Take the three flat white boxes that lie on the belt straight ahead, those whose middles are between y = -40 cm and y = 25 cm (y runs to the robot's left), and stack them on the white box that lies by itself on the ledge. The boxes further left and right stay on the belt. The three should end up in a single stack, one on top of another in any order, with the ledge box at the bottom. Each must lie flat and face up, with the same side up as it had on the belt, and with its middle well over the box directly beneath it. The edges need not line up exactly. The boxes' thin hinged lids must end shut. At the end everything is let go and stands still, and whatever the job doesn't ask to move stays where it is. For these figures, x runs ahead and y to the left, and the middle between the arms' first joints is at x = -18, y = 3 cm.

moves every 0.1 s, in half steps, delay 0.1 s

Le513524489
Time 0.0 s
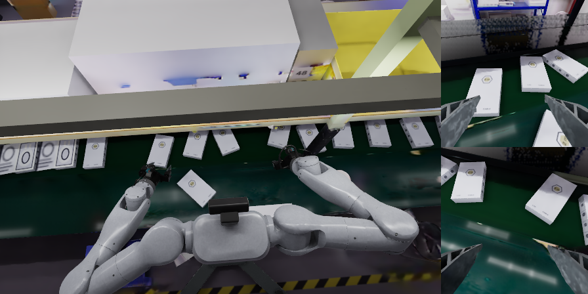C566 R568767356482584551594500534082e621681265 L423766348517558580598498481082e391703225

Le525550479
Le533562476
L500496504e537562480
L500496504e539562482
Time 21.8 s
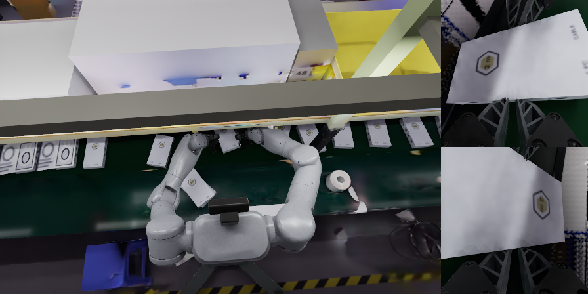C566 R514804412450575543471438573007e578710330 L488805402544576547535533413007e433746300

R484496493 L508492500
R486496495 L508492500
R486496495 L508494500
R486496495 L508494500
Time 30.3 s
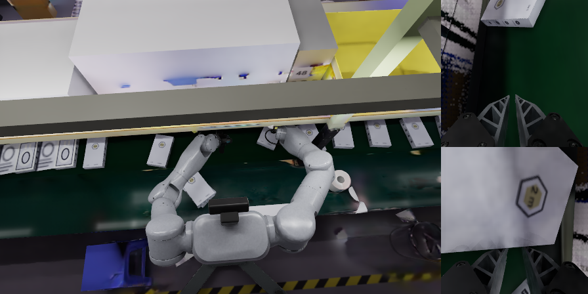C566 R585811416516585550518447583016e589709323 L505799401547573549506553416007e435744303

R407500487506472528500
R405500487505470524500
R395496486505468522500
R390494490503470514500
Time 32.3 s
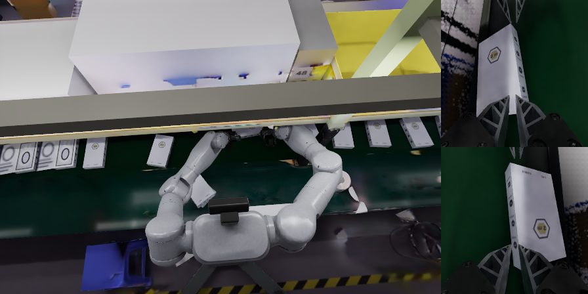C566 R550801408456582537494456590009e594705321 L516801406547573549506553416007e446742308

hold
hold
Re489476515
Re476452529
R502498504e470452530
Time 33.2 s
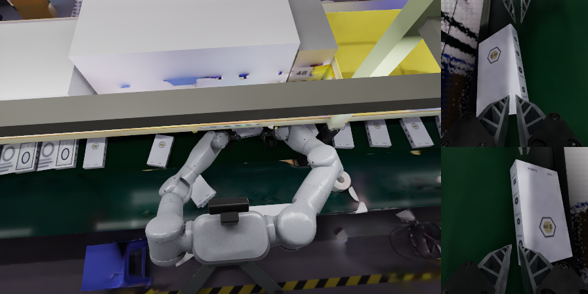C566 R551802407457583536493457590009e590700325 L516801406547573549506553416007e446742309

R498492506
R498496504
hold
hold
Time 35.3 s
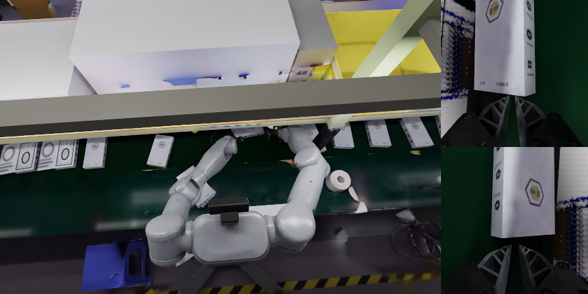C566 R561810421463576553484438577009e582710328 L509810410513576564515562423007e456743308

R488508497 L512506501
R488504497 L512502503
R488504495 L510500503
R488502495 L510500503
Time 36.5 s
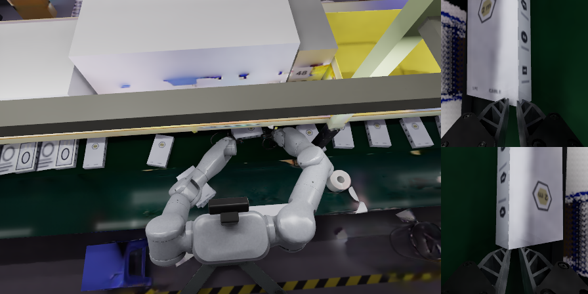C566 R557812416468577555489439579008e585707327 L508812409515576563511562423007e454743307

R452500433496524508500 L476498491504530502500
R448498431496528508500 L474498493504534502500
R444496431496530508500 L476496497504536502500
R443496435496530508500 L478496501504536500500
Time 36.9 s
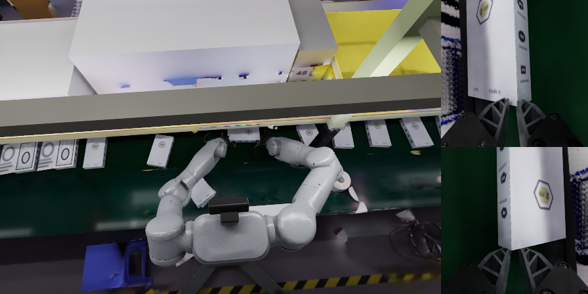C566 R551813404479578559507441580008e591703324 L502812407527575561493564424007e444744306

R443496439496530508500 L484496503504536500500
R441498441498530508500 L484498503504534500500
R439498445498530508500 L488498503502534500500
R437498445498530508500 L490500503502534500500
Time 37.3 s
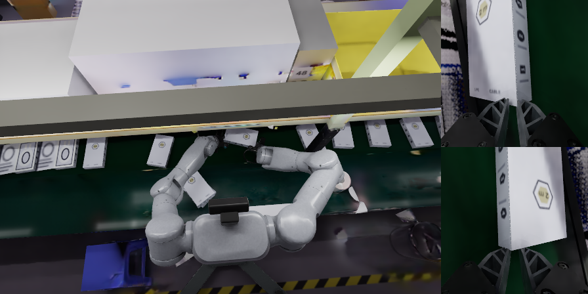C566 R544812393493578562529442576008e593705322 L498812408541574554473566430007e437740308

R433498446498530508500 L492498506504534500500
R431498448498530508500 L492500504504536500500
R430498452500528508500 L494500502502532500500
R434498456500524508500 L498498500502528500500
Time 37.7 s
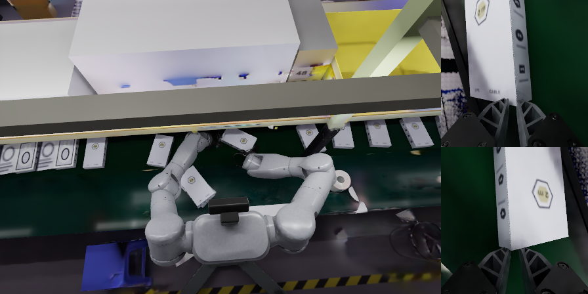C566 R536812383507579561549444567008e589713322 L494812409553573544457568440007e436736312

R442500461500520508500 L504498494502526498500
R446498467500518508500 L504500492502522498500
R453496473500512506500 L507500490502516498500
R459496480500508506500 L507500488502512498500
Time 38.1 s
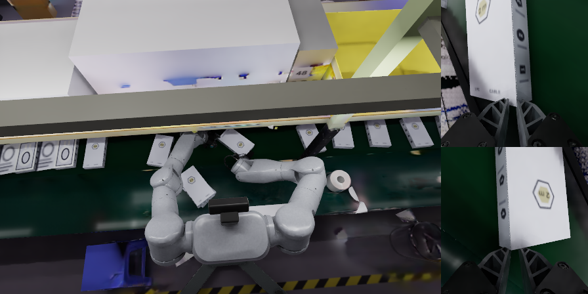C566 R528813376515580559560446558008e584720322 L492812409559572537448569449007e438732315

R472494491502504506500 L511500489500508498500
R478494499 L511502491
R484494501 L513502491
R484494501 L514502493
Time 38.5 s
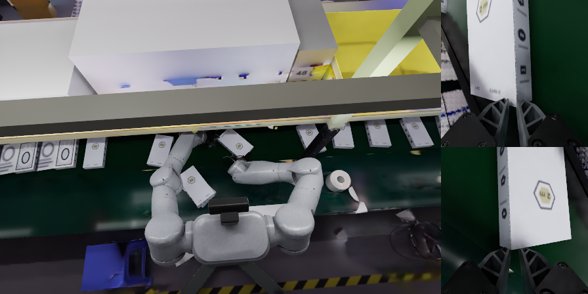C566 R526813374516580558563446556008e583722322 L492811409560572536447569451007e438732316

R484494501 L514502493
R486494501 L514500493
R486494501 L515500491
R486494501 L514500493
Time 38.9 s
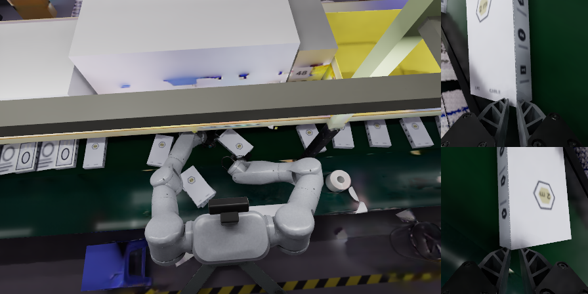C566 R526813374516580558563446556008e583722322 L491812409560572535446569451007e438732316

R486494501 L514500493
R486494501 L514500493
R486494501 L514500493
R486494501 L514500493
R492494496 L510500499
R499494490 L504500504
R507494488 L492498504
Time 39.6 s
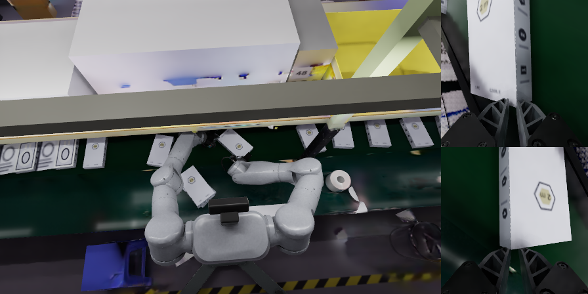C566 R525812373515580558563447557008e583722321 L492812409561571535446569451007e438731316

R513496485 L480496501
R513492485 L470490490502498500500
R511486489 L469482482502496502500
R512478501500486498500 L479484485500492498500
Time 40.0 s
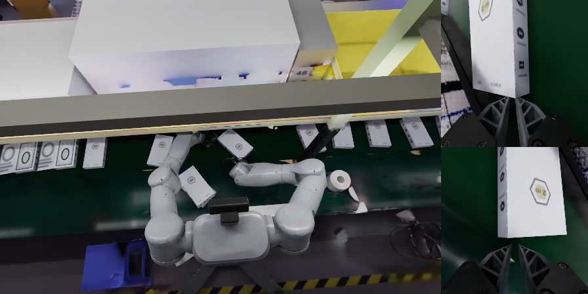C566 R527811371514580559563447556008e586721320 L488810408561572535446569452007e435731315

R513472513504474498500 L494484496496486494500
R523464523506466496500 L500484496492480492500
R527460527506460496500 L504480494493476490500
R528458536506460494500 L505482490493474490500
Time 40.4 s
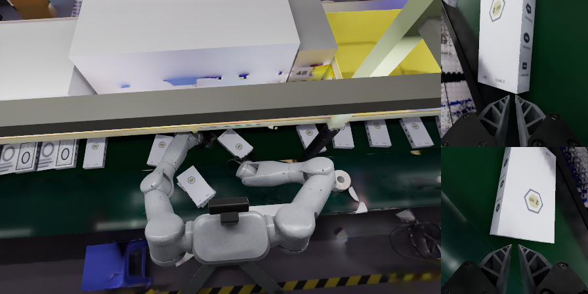C566 R528805373502578562549445567008e592713319 L487806406559570539455569444007e428734310

R528460538508460494500e534428494 L509484484491474487500
R520462543508458496500 L513484481489470485500
R518464547508456496500 L515484477489466485500
R515468557510456495500 L522488469487462483500
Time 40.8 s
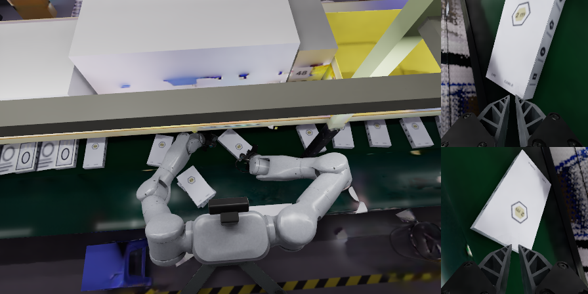C566 R530799380482575563524441577008e599701318 L489802404556568547475568431007e424738304

R513476557510456495500 L526490465485460481500
R507484556508456494500 L528494461485458479500
R503490554508456494500 L528496461485458479500
R497498552508456494500 L532500460483458479500
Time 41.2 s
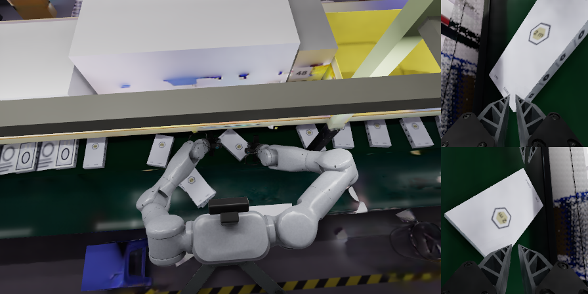C566 R531795390463572558496436577008e599693319 L493800398549567556506562422007e424745295

R495504550508458494500 L534498462485458479500
R493510548508458494500 L534500462485458479500
R492516546506456494500 L534502460483456479500
R494522540504458494500 L532502464485460481500
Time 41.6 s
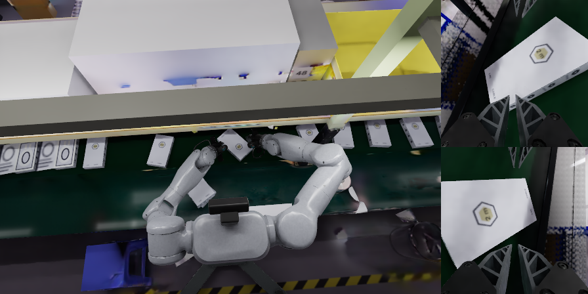C566 R529795400447570548471432568008e593693324 L498800391538567563539550423007e430752286

R494522538506460494500 L532502466487464481500
R496524530506468496500 L521504473489470485500
R499522524504476496500 L519504479491478487500
R499518514502482496500 L511502489492484492500
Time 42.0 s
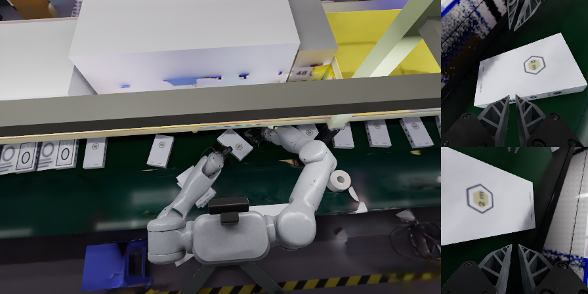C566 R528798407438570536454430555008e583699330 L502801385530569566562539431007e439757279

R499514510502486498500 L509502490494490494500
R500510502500492498500 L504500494498494498500
R502508500 L502502496
R500504498
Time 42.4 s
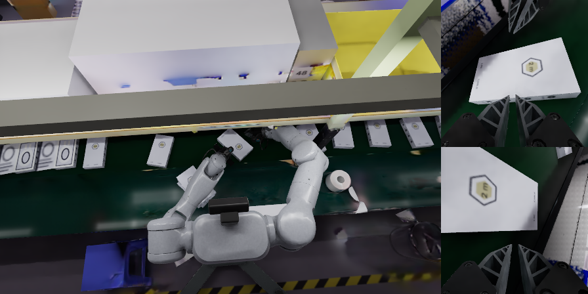C566 R528800408436570531448430550008e578703331 L504801384528570566567535434007e443759277

R500504498
R500504498
R500504498
hold
hold
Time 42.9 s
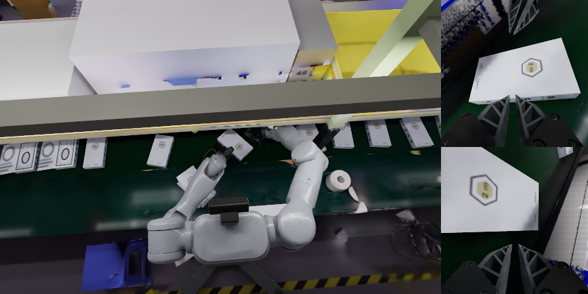C566 R528800408436570531448431550008e578704331 L504801384528570566567535435007e443759276

hold
R496520498500504500500 L496522504500502500500
R492540498500506500500 L492542508500506498500
R488556493 L491554510
R488560497 L491556512
R486542493 L501534512
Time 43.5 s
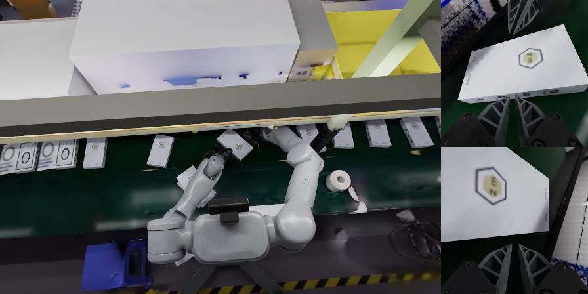C566 R527808408437570533449431551008e575708331 L503809385530569565566534433007e443759277

R486522491 L505514510
R490504493 L507500512
R490500493 L508498508
R492496494 L508496508
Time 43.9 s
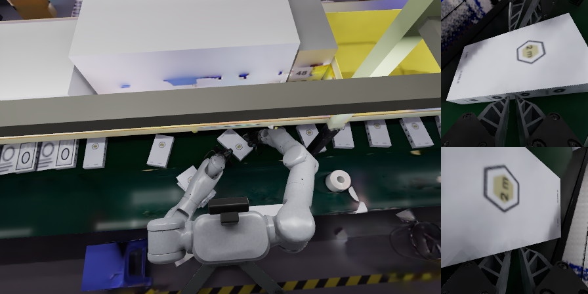C566 R525812407437571533449431551008e573712331 L504813387530570565566534433007e445758278

R494496494 L508494508
R490494491 L508492508
R488492491 L510488509
R486478491 L510474507
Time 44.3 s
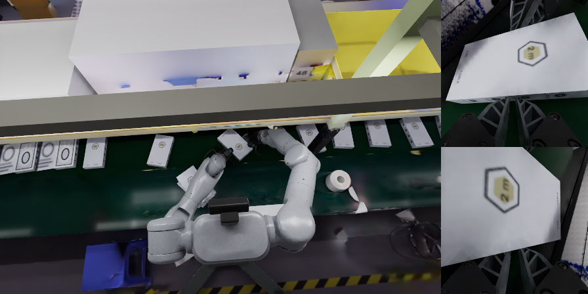C566 R525811407438571534449431551008e574710331 L504813388529570565566534433007e446758279

R487468489 L512458507
R488460491 L512448509
R488460491 L512448509
R486476491 L510462507
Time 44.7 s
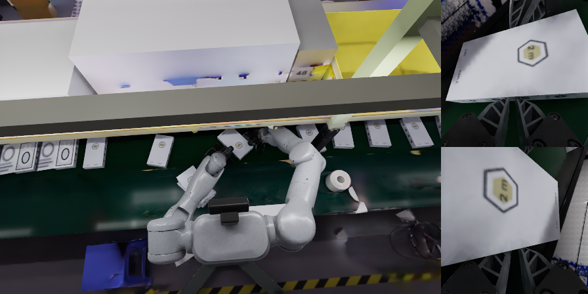C566 R525806407438571534449431551008e577705331 L504808388529571564566534433007e446758280

R486490491 L510478507e508500500
R487500487 L510486505e510502499
R487500489 L512488505
R487500489 L510488505
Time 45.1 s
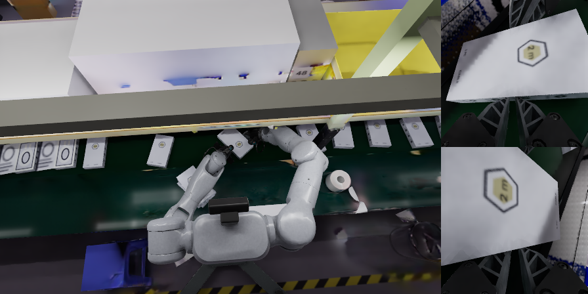C566 R525803407438571534449431551008e578703331 L504806388529571564566534433007e446758280

R487500489 L510488505
R487500489 L510488505
R487500489 L510488505
R481490483 L506478498
R477482477 L500468492
R464468462498498504500 L487456479
R457462450 L478450467502504498500
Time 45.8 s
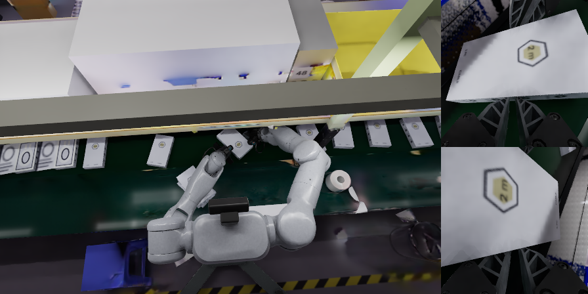C566 R524801405438571534449431552008e580700331 L503803386529571564566534433007e444758278

R442456433498500504500 L465446450502506498500
R432454420 L455446438504506498500
R419452406498500504500 L444450423504506498500e440494423
R413454399 L438452417502508498500e439488413
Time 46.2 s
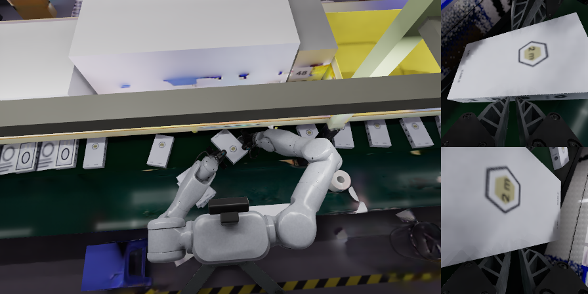C566 R515794394440571536450431553008e586691329 L493794375530571564565534432007e433758268

R410458391498498506500 L433458410502506496500
R410462391498500506500 L433462408502506498500
R408470387496500506500 L433470406502508498500
R406472389 L431472406502508498500
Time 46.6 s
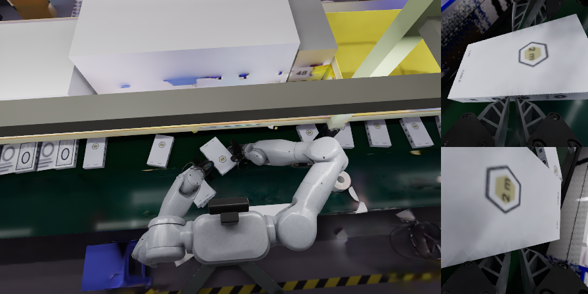C566 R500788375441571539453431555008e588687327 L478788357532570563563534430007e420752250

R410476393498498504500 L435480408500506500500
R415482397 L440484415500506500500
R421488404 L448490423500506498500
R427492410498496504500 L452494427500506498500
